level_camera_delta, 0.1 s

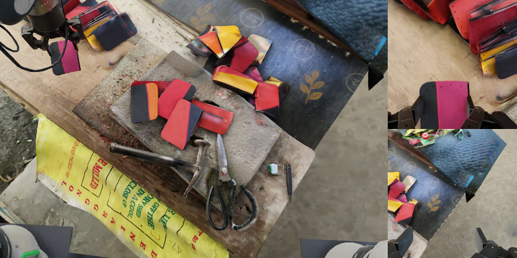R 454 478 332, 2 88 47, 100 0 -3, 89. L -315 806 537, 1 100 -4, 96 0 27, 64. Camera 876, 3 93 37, 100 -4 0

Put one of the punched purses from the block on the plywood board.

L493524508505501501480
